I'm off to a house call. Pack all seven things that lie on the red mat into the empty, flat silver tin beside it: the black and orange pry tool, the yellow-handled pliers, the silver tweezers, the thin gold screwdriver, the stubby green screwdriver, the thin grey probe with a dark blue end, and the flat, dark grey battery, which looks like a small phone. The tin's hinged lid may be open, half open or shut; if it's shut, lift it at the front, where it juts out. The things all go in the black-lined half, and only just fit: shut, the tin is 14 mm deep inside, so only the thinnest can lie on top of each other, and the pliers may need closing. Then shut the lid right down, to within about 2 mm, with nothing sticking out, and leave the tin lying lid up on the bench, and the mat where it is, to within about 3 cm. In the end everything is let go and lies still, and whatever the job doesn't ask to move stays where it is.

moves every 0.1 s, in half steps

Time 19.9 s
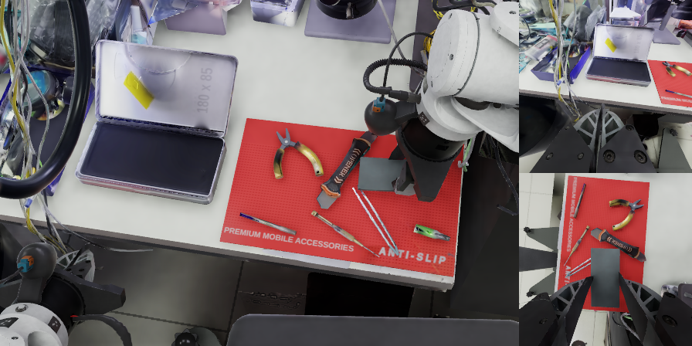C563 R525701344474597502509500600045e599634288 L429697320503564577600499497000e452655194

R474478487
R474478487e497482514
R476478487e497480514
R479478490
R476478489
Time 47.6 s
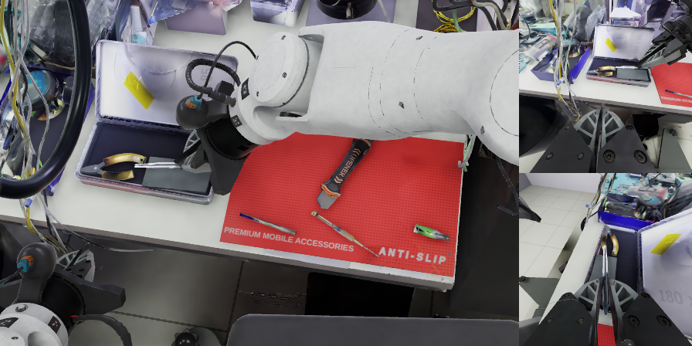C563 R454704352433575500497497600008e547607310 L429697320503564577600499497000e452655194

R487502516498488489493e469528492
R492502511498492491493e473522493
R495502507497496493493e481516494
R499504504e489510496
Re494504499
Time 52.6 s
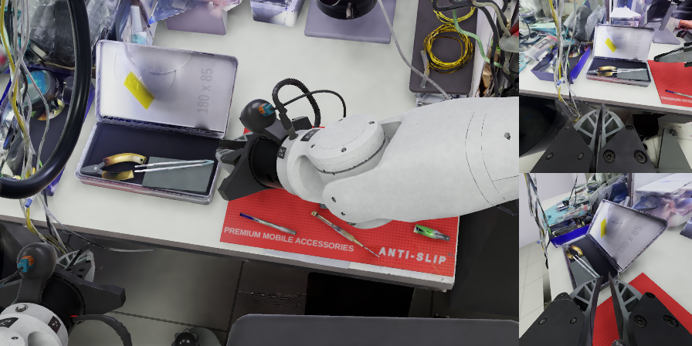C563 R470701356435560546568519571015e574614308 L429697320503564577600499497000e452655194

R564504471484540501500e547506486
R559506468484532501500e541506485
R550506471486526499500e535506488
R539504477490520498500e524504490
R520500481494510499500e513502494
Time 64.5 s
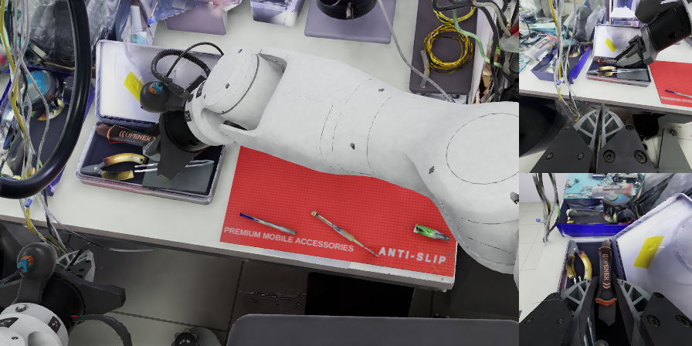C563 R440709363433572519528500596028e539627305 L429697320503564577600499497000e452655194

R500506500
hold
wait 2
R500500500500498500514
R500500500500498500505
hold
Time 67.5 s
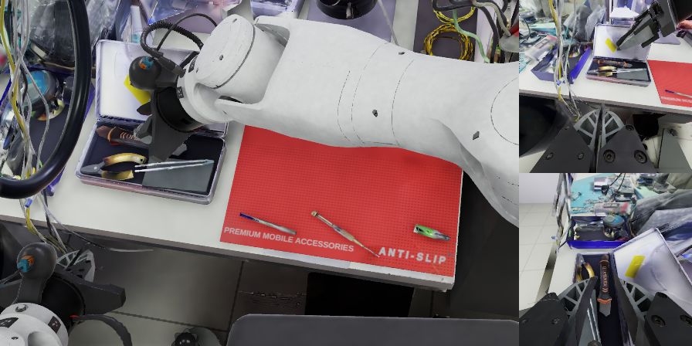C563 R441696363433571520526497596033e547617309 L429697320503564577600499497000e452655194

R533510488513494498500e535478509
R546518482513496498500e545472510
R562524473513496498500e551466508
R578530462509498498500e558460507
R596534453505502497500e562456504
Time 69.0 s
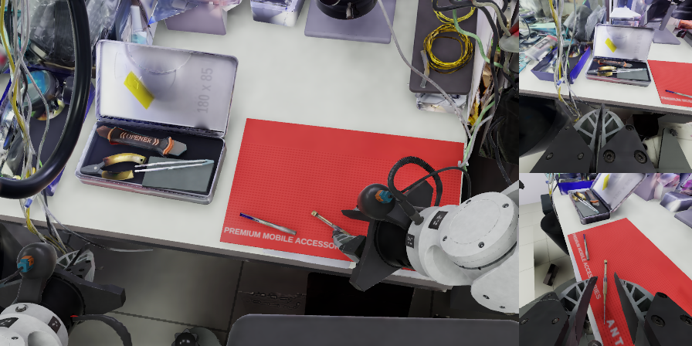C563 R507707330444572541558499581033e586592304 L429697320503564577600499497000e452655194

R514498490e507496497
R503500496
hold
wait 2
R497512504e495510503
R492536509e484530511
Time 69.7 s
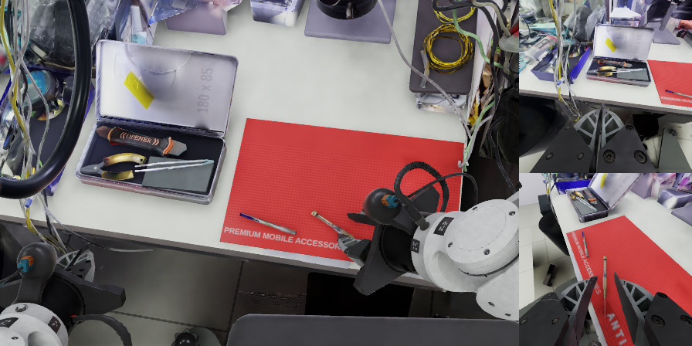C563 R508709330444572542560500580033e586593304 L429697320503564577600499497000e452655194

R488542508e479536512
R492524500e489522506
R496506499
hold
hold
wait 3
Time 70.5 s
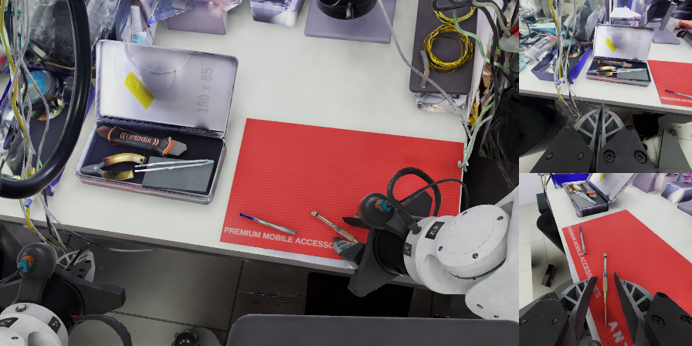C563 R507713331444572542560500580033e584597306 L429697320503564577600499497000e452655194

R500500500500500500468
R500500500500500500468
R500500500500500500481
R500500500500500500494
R500500500500500500494
R500500500500500500494
R500488500
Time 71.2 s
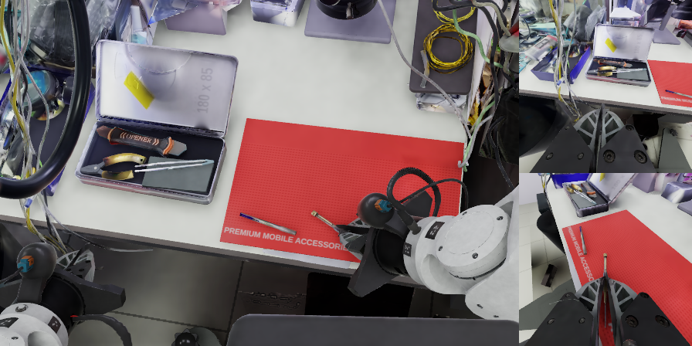C563 R507713330444572542560500580007e584597306 L429697320503564577600499497000e452655194

R500476500
R500470502
R500470500
R500468500
R500474500
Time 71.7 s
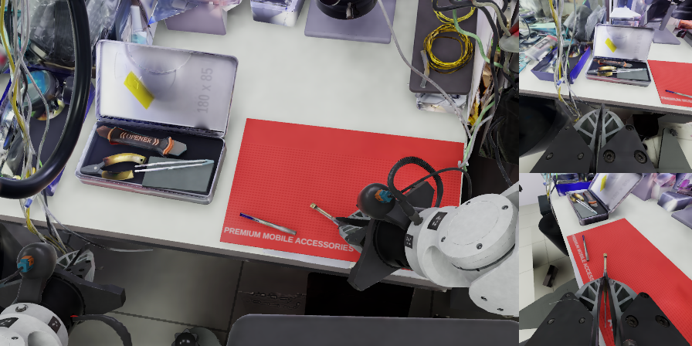C563 R507706331444572542560499580007e585592304 L429697320503564577600499497000e452655194

R500486500
R500496498
hold
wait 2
R491500502500496500494e498502502
R464502508502486502494e491512506
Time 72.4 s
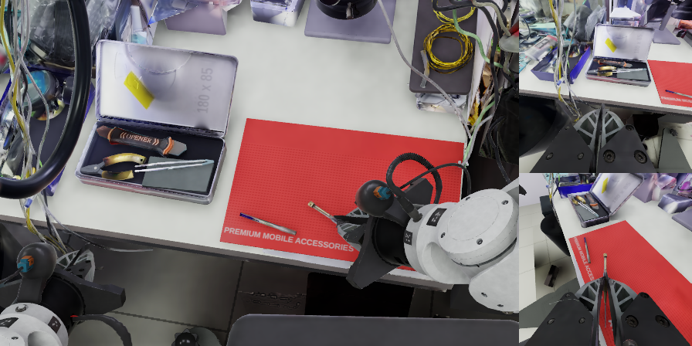C563 R505705331443572540558500582007e585591304 L429697320503564577600499497000e452655194

R428502515506474503494e479526512
R397502519507464503494e468538518
R376498524509458504494e458548521
R367496528511458504494e452556519
R366492530509462504494e448564517
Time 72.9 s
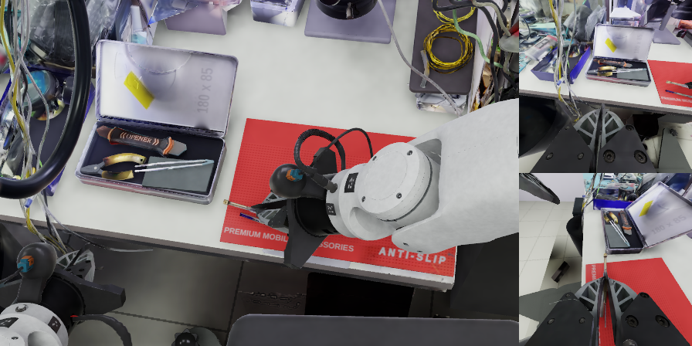C563 R477705335430568522526494597007e576602308 L429697320503564577600499497000e452655194

R374492533506468501494e447568512
R385490540504476499494e446570506
R403492541500484498494e447570500
R424494539494492499494e450564497
R444498536490498498494e455556492
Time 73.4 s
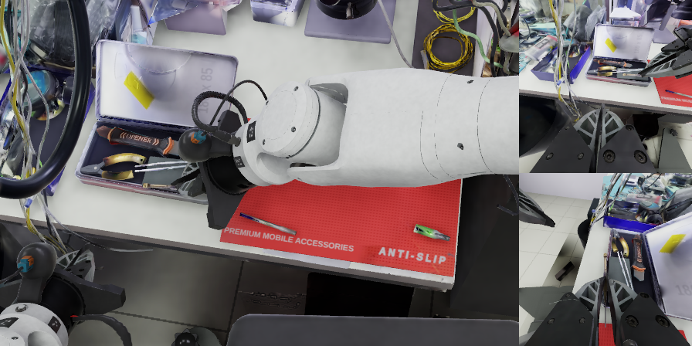C563 R452703344429570509507495600007e563618309 L429697320503564577600499497000e452655194

R462502530491502496494e463546491
R476506520490504498494e471536491
R486504510494504499494e483522495
R495504505e493510497
hold
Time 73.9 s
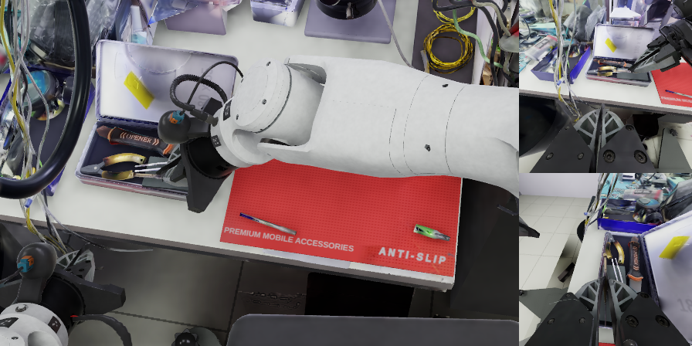C563 R448704347431572506509500600007e558624308 L429697320503564577600499497000e452655194

hold
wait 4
R500510500e496506499
R500526502e491514496
R500532500e489516494
R503520496e494508497
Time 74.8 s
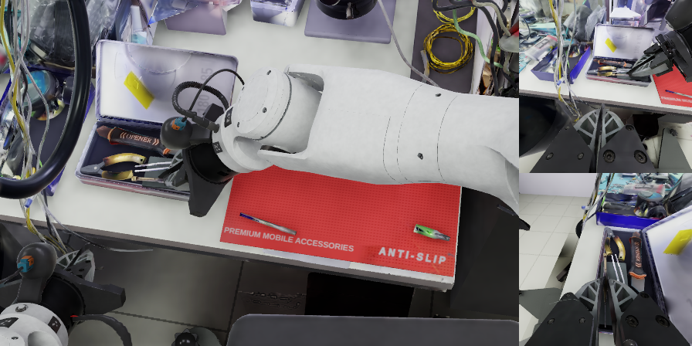C563 R448708347431572507509499600007e556626307 L429697320503564577600499497000e452655194

R500506498
hold
hold
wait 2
R502500498500500500514
R502500498500500500507
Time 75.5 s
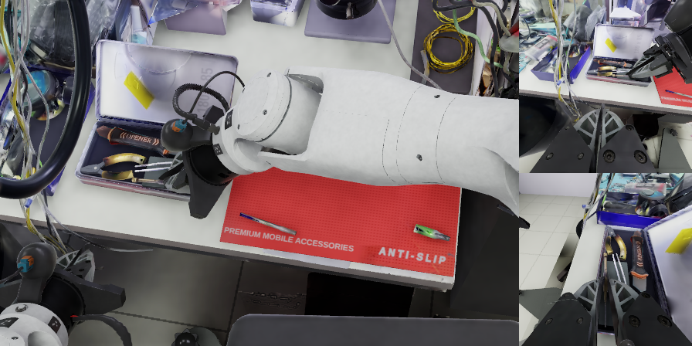C563 R448709347431572507509500600012e556627307 L429697320503564577600499497000e452655194

hold
hold
hold
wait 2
R500488500
R500476500
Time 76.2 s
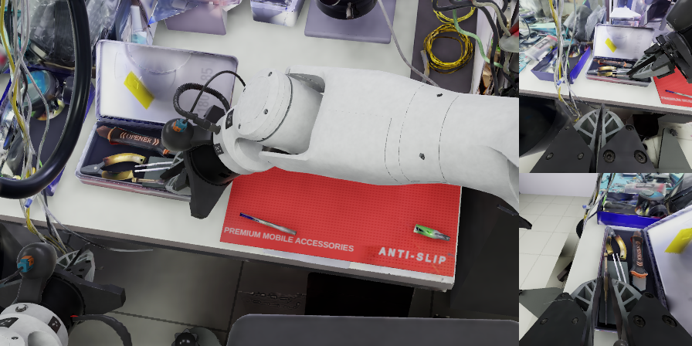C563 R448707347431572507509500600014e557626307 L429697320503564577600499497000e452655194

R498468502
R498468502
R498470500
R500480500
R500492500
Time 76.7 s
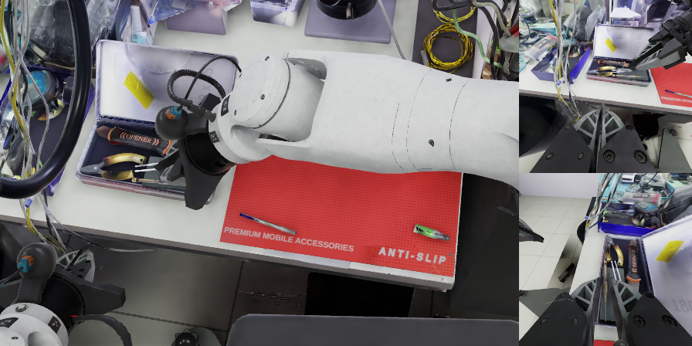C563 R448701347431572507509499600014e559623308 L429697320503564577600499497000e452655194

hold
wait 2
R503504493498500502500e509510498
R516516470493504507500e535536486
R535530443488508512500e569568468
R556532431487512516500e596592445
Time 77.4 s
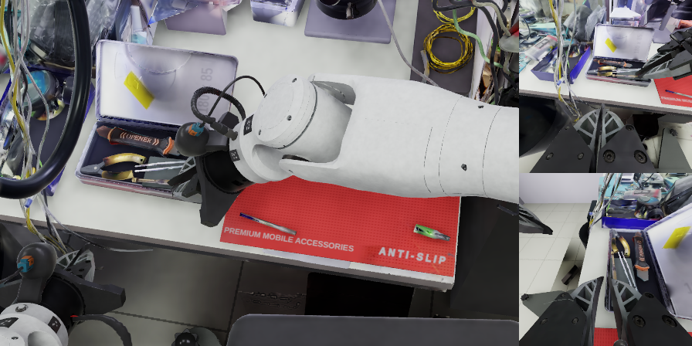C563 R454705341427568507513504599014e569631303 L429697320503564577600499497000e452655194

R575524439491518517500e611596419
R596514453498522512500e615588397
R610506466503524507500e611568386
R610500480508524501500e596544392
R596498485511520498500e572522410
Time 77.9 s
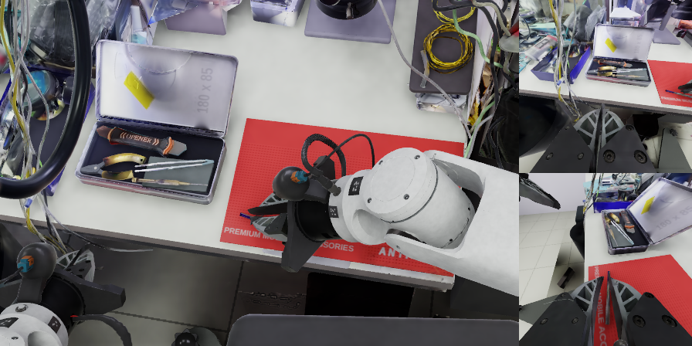C563 R480707333427564524532502595014e595648280 L429697320503564577600499497000e452655194

R561496489507512497500e543510443
R524500492e517504477
hold
hold
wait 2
R498504500500500500509
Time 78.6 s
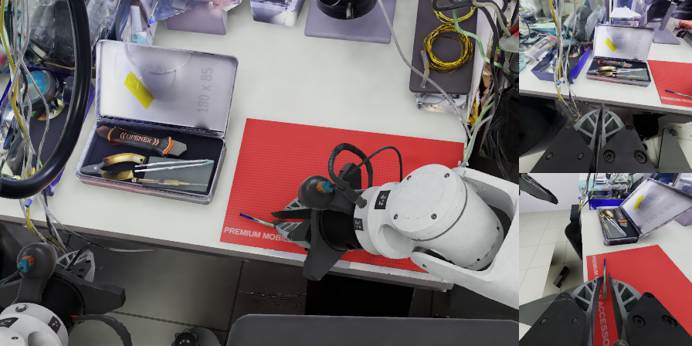C563 R486707332429564527536500593015e600649274 L429697320503564577600499497000e452655194

R496508501500500500509
R496512501500500500506
R496512499
R496512499
R494510501
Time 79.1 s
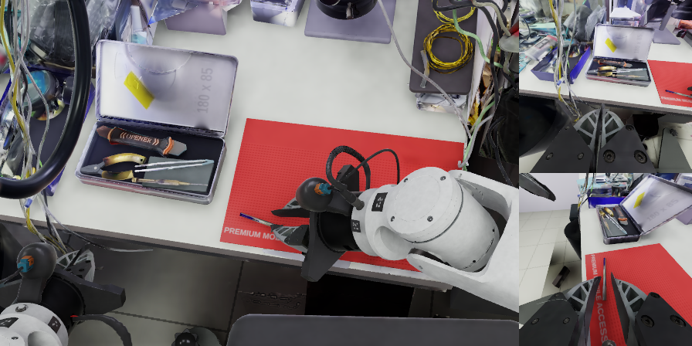C563 R485709333429564528536500593022e599650274 L429697320503564577600499497000e452655194

R496510499
R496508499
R496510499
R496508499
R496510499
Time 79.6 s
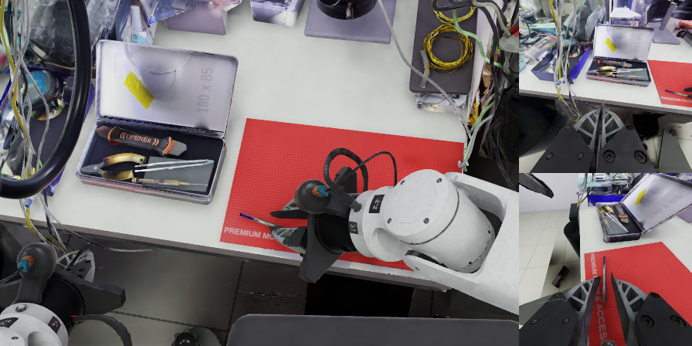C563 R485711333429564528536500593022e598651274 L429697320503564577600499497000e452655194

R496510499
R496510499
R496508499
R494508499
R496506497
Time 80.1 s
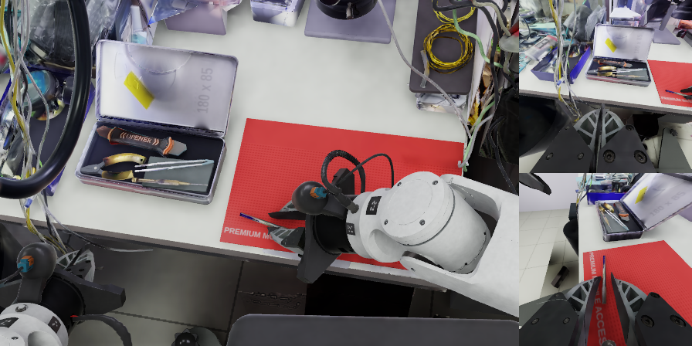C563 R484713333429564528536500593022e597651274 L429697320503564577600499497000e452655194

R498502498
hold
hold
R498502498500498500478
R498502500500498500478
R500500502500500500490
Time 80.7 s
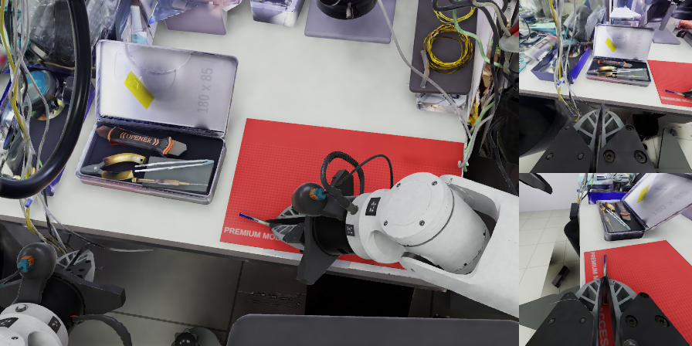C563 R484713333428564527535500594006e597651274 L429697320503564577600499497000e452655194

R500500502500500500495
R500500500500500500495
R500500500500500500495
R500488500
R500476500
R500466502
R500466502
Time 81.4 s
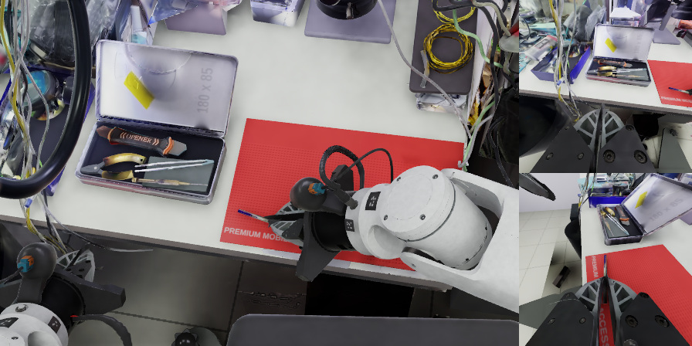C563 R484709333429565527535500594006e597650275 L429697320503564577600499497000e452655194

R500468502
R500474502
R500484500
R500494500
hold
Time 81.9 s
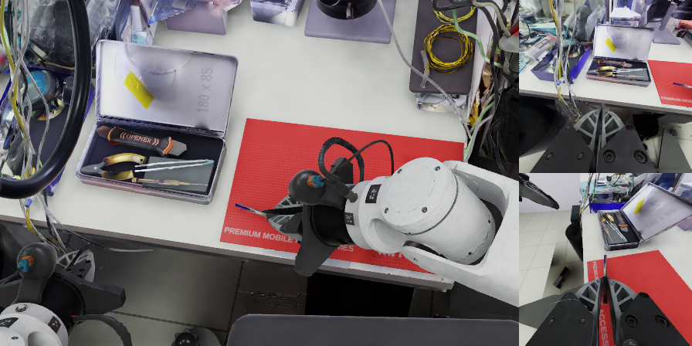C563 R483705333428564527535500594006e598650275 L429697320503564577600499497000e452655194

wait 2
R497498507502498502495e496502501
R481494525504496503495e482508511
R461490546507490503495e457514524
R445486563509486504495e438518535
R440486570507484503495e422518538
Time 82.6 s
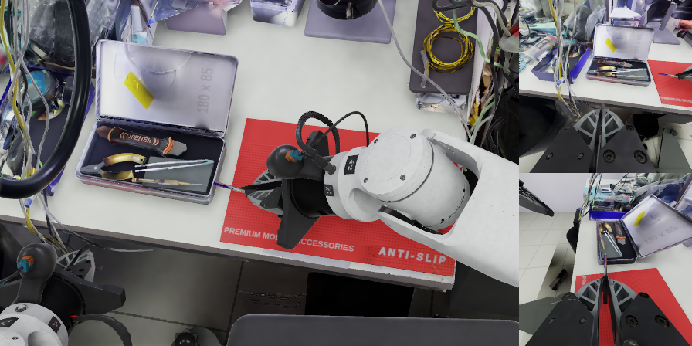C563 R475703342425561524527496596006e588652280 L429697320503564577600499497000e452655194

R433490565506482503495e411516540
R433494555502480500495e403510539
R438502535496478497495e402504533
R444504518494480497495e410500526
R453510503493484495495e423496520
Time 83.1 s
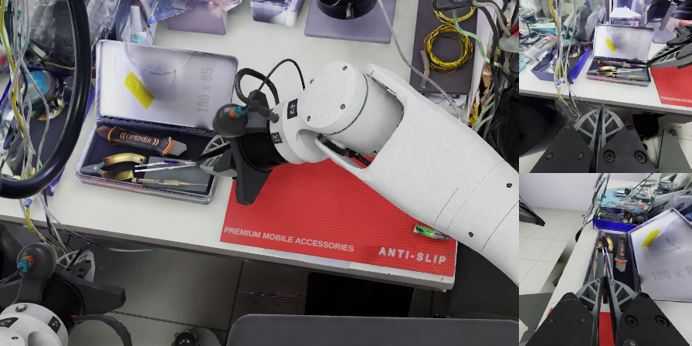C563 R459703351423563508507496600006e566654288 L429697320503564577600499497000e452655194

R464508495491486496495e438494515
R479504494494490497495e462494509
R494502499e485498503
hold
hold
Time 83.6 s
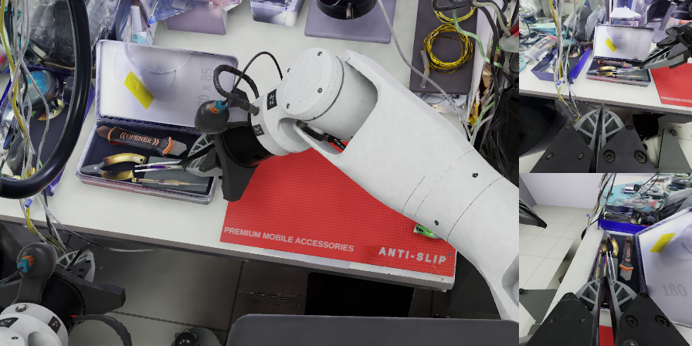C563 R455704350424564502502499600006e558654290 L429697320503564577600499497000e452655194

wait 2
R498510500e494502499
R496528499e488502498
R496532497e488504498
R498520498e494502499
R498506500
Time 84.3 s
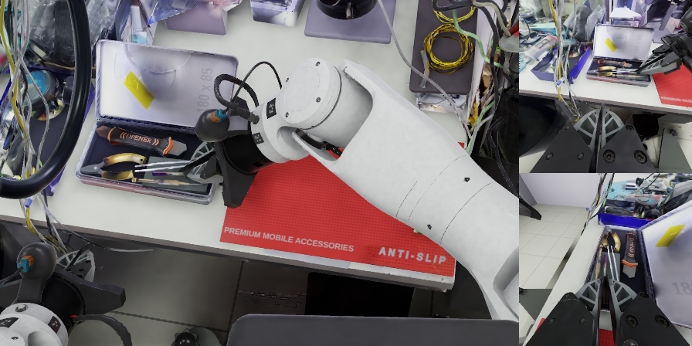C563 R454709350424565501501500600006e557654290 L429697320503564577600499497000e452655194

hold
hold
hold
R500498500500500502514
R500498500500500502505
hold
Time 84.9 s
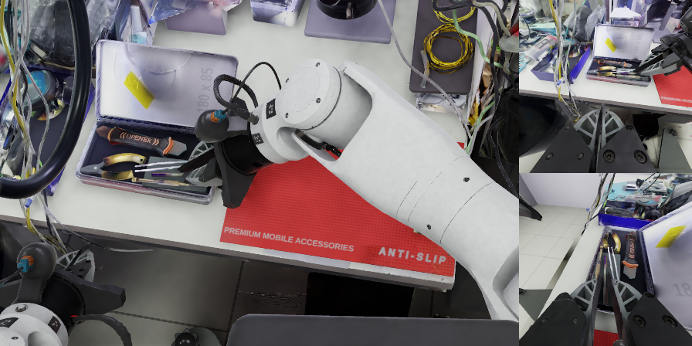C563 R454708350423564501501500600013e557654290 L429697320503564577600499497000e452655194

hold
hold
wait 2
R500490500
R500478500
R498468500
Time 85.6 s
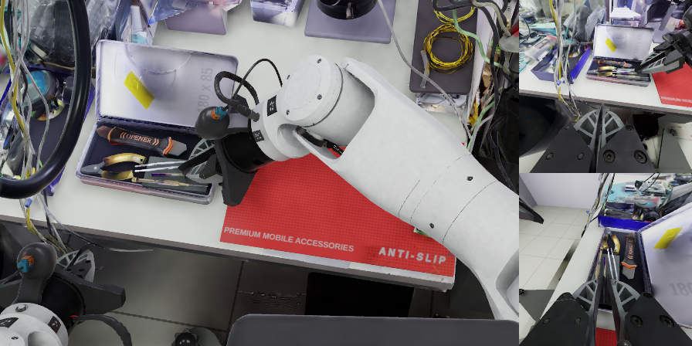C563 R454706350423564501502500600011e557654290 L429697320503564577600499497000e452655194

R498468500
R500480500
R500492500
hold
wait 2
R502498498498500502500e503502496
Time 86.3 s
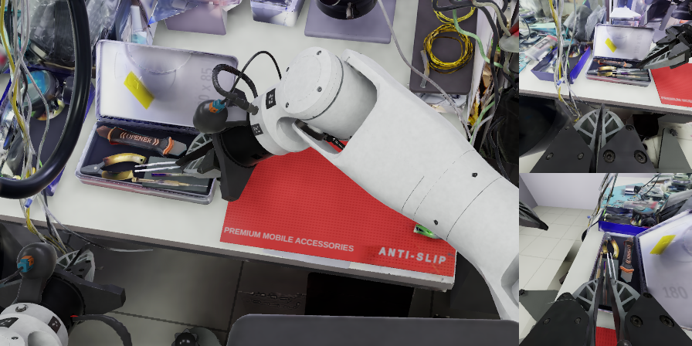C563 R454703350423564501502500600011e559654289 L429697320503564577600499497000e452655194

R516496493495504505500e513516484
R535498486492508513500e529534463
R561502481490512519500e542546441
R587506482490516519500e552552420
R615510481491520517500e558552405
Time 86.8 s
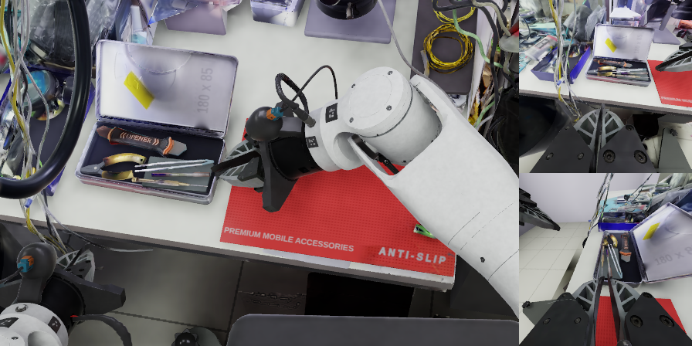C563 R466702347417555504509507599011e566662279 L429697320503564577600499497000e452655194

R642512480493522513500e563544390
R668520474499524506500e567534380
R680522464502524498500e568520374
R680520452502522488500e566506378
R671514446503516482500e560492387
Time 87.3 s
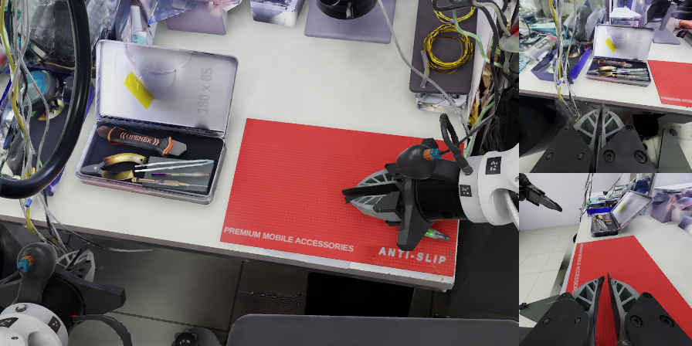C563 R509706340418553520528508596011e584669250 L429697320503564577600499497000e452655194

R651508445506512481500e553482402
R626504448506508481500e544478419
R592500456503504482500e531480441
R552498473502502488500e518488467
R519500487e507494487
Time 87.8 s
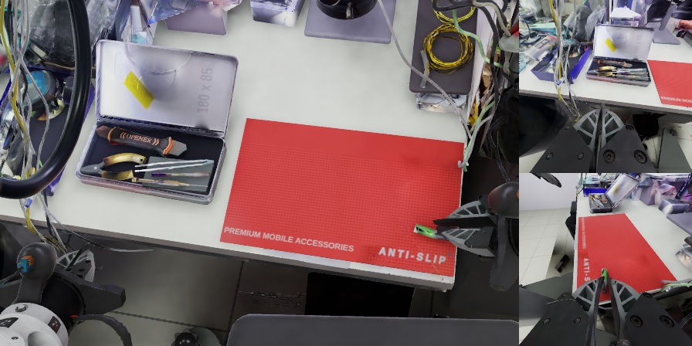C563 R537707329428564527535500594011e593664232 L429697320503564577600499497000e452655194

R505502497
hold
hold
hold
R498506500500500500517
R498510500500500500517
